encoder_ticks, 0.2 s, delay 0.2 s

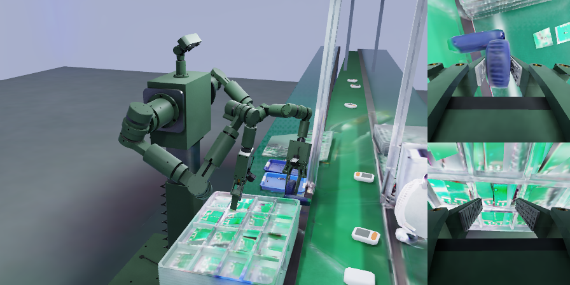R joints 156 -83 54 93 68 -141 -116, 413 -331 186, -15 -1 -99, 6 -100 0, 64. L joints -145 -109 133 -51 -42 91 55, 566 41 98, -8 -33 -94, -97 23 0, 38. Torso joints 188. Base. Head 0 51. Camera 779 -1584 901, -32 88 -34, 94 34 0
3820,1101,2665,3102,2826,440,729,64,403,807,3559,1472,1572,3084,2676,38,188,0,0,2048,2048,2633

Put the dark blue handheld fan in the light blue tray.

3820,1102,2665,3102,2826,440,729,63,473,899,3550,1261,1559,3182,2620,28,188,0,0,2047,2048,2633
